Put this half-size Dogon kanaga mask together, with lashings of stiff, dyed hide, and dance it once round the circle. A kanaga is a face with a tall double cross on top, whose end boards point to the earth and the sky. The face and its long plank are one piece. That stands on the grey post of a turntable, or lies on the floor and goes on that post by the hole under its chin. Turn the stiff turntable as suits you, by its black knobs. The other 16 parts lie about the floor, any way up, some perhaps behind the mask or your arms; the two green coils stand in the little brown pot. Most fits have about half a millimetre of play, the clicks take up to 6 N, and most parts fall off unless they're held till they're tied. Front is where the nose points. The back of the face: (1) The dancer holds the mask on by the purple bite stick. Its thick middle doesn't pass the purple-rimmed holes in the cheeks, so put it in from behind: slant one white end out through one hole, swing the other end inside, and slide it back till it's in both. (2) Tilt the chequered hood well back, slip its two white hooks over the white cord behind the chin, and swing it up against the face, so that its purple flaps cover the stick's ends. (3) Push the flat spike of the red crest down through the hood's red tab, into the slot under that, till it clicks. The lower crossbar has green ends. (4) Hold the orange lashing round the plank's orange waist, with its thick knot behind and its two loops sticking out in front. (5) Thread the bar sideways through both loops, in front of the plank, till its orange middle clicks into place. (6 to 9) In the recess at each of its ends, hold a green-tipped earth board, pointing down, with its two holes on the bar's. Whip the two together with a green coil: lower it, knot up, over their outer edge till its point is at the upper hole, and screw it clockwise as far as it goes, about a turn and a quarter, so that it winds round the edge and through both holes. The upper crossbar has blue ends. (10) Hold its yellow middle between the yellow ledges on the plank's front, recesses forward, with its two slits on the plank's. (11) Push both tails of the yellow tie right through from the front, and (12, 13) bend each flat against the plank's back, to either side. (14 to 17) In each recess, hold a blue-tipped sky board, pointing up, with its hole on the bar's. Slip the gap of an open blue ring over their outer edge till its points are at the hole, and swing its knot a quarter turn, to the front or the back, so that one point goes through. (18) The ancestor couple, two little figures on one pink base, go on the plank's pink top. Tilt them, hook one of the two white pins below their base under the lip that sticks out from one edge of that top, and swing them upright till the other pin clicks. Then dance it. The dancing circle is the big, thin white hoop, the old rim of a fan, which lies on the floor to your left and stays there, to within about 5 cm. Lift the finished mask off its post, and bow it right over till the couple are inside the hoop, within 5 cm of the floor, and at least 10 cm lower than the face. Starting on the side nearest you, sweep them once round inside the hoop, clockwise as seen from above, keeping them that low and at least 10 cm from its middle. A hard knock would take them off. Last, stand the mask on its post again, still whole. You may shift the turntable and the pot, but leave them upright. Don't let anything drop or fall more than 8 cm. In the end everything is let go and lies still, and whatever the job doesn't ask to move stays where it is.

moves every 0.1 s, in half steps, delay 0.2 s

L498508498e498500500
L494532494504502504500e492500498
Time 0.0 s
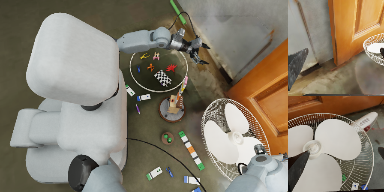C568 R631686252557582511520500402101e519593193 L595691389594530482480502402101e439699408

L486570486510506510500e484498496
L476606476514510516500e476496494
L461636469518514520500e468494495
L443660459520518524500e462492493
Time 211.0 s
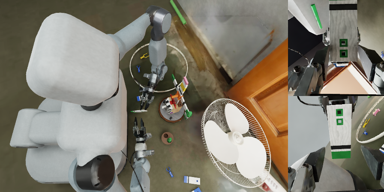C568 R492771323490497599562578509057e495701193 L498763331466537413562578509041e516647414

R500496526
R496492526
R498494514
R500496512
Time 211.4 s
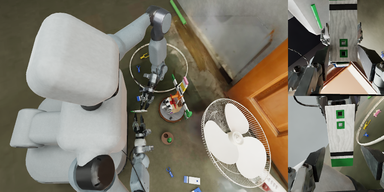C568 R492770329491497600562578508057e495703196 L498763331466537413562578509041e516647414

R500498514e490510506
R498498516e490510506
R502498514
R502498516
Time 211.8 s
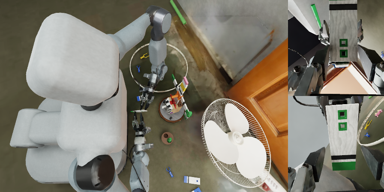C568 R491770331491496600562578509057e495704197 L498763331466537413562578509041e516647414

R502498514
R502500508
hold
hold
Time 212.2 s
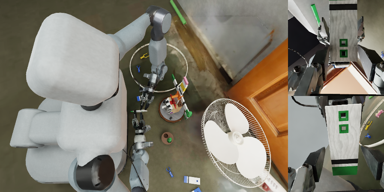C568 R491769334491496600562578509057e495705198 L498763331466537413562578509041e516647414

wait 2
R500500500502500500460
R500500500502500500460
R500500500500502500460
R502498500500502500460
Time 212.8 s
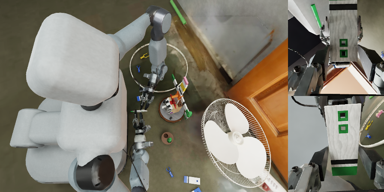C568 R491769334491496599562578509044e494705199 L498763331466537413562578509041e516647414

R502498500500500500460
R502498500500500500460
hold
hold
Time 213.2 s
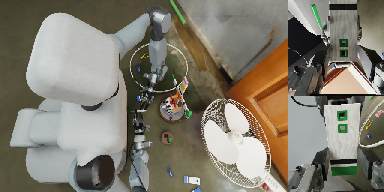C568 R491770334491496600562578509041e494706199 L498763331466537414562578509041e516647414

hold
hold
L500500500500500500518
L500502500500500500518
L500500500500500500515
L498500500500500500505
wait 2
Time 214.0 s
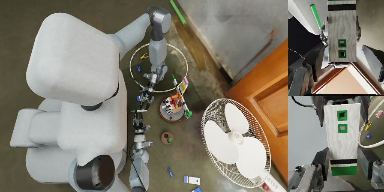C568 R491769334491496600562578509041e494705199 L498763331466537413562578509057e516647414

hold
L504492514
L511484530
L517484540
L517488538
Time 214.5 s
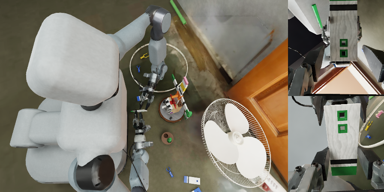C568 R491769334491496600562578509041e494705199 L498762333466537413562578509058e515647414

L513490534
L511492528
L510492522
L508494518
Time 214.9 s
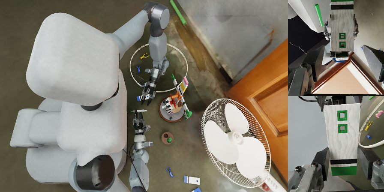C568 R491769334491496600562578509041e494705199 L501760339467537413562578509058e513644416

L506494516
L504496516
L504496516
L506494516
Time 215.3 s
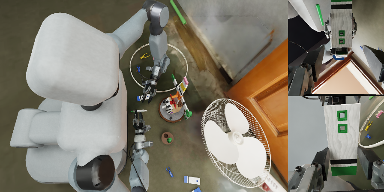C568 R491769334491496600562578509041e494705199 L503758343467537413562578509058e512643417

L504496512
L502500506
hold
hold
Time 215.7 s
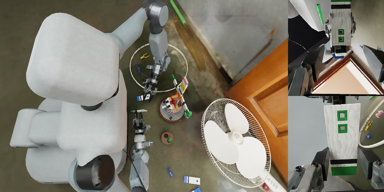C568 R491769334491496600562578509041e494705199 L504757345467537413562578509058e511642418

hold
R496502496500498498490e500498498
R490504488498492490490e502494492
R482506474496482480490e506486482
R481510460494476474490e508478476
R479518448489472468490e509474470
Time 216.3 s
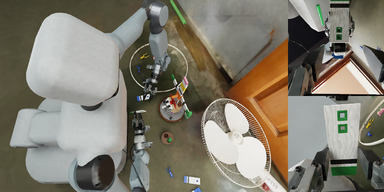C568 R489770332486497599565575511041e495704198 L504758345467537413562578509058e511642418

R479530434487468464490e507470466
R487538424485468462490e507468466
R497546418481468462490e507466466
R506548414479470462490e505466468
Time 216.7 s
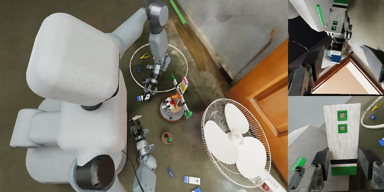C568 R484776320465512593578558522041e496699192 L503758345466537413562578509058e511642418

R515546418481474464490e503470472
R519540426483478470490e502474476
R519530444488484478490e502482484
R515516468492490488490e502490492
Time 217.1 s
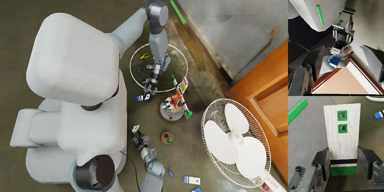C568 R484787301452536580586540533041e497693185 L503758345466537413562578509058e511642418

R504506488496496496490e500496498
hold
hold
hold
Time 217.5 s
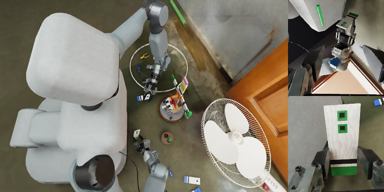C568 R487790295451544575586535536041e497690183 L503758345466537413562578509058e511642418

hold
L500504500e500502500
L504516500504498496500e498504502
L508534498508496494500e496506504
L510548496512492490500e492512504
L512560498516490488500e488514506
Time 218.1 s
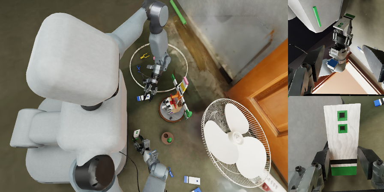C568 R487790295451544575586535536041e497690183 L505760345468540414563576512058e511642418

L514566500518488486500e486516508
L520572502520486484500e484520508
L524576508522484482500e482520510
L530574513524484480500e482522510
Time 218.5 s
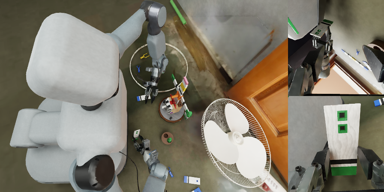C568 R487790295451544575586535536041e497690183 L509774347480554419570566527058e509645419

L536570517524484478500e480520510
L540566521524482478500e480522510
L541560527524480476500e480522508
L541550533524482476500e478520510
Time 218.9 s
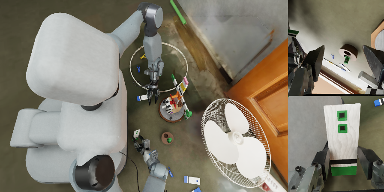C568 R487790295451544575586535536041e497690183 L517790351499571429575547547058e505649421

L541540535522482478500e478518510
L543530537520482478500e480516508
L539522537518484480500e482514508
L533514535516484482500e482512506
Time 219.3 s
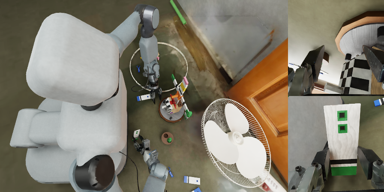C568 R487790295451544575586535536041e497690183 L528800360522580445574523563058e501652423

L529508529514486482500e484510506
L520504524512488486500e486508504
L514502516508492492500e490506504
L506500508504496496500e494504502
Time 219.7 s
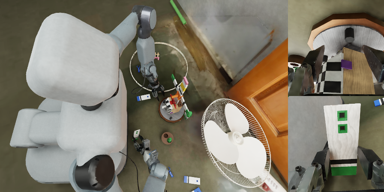C568 R487790295451544575586535536041e497690183 L536803368539582459569504573058e498655424

Le498502500
L496500498
L496500496
L496500496
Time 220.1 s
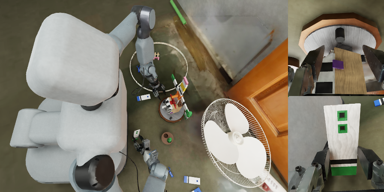C568 R487790295451544575586535536041e497690183 L537803370543582462567499574058e497655425

L496500496
hold
hold
hold
hold
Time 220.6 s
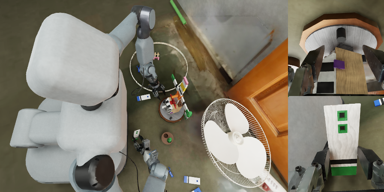C568 R487790295451544575586535536041e497690183 L537803370543582462567499574058e497655425

hold
L502504498500500500466
L504510496500500500466
L508514496500498500476
L510512498500498498493
